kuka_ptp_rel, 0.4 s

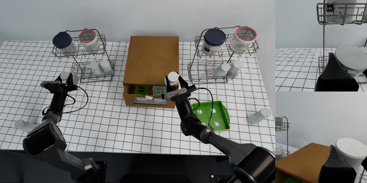R joints 43 94 -47 27 -57 -23, 396 -48 275, 93 34 14, 33 -94 9, 41. L joints 35 102 -44 43 -56 -26, 422 481 205, 99 7 -7, 7 -100 0, 41. Camera 1 7 915, 44 12 -89, 10 -99 -9

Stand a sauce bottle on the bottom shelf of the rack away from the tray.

R: PTP_REL {A1 -14.68, A2 6.15, A3 1.66, A4 -4.35, A5 -4.49, A6 4.23}
R: GRIP(0.0)
L: PTP_REL {A1 -2.76, A2 5.97, A3 -8.65, A4 3.14, A5 0.92, A6 -2.50}
L: GRIP(0.0)
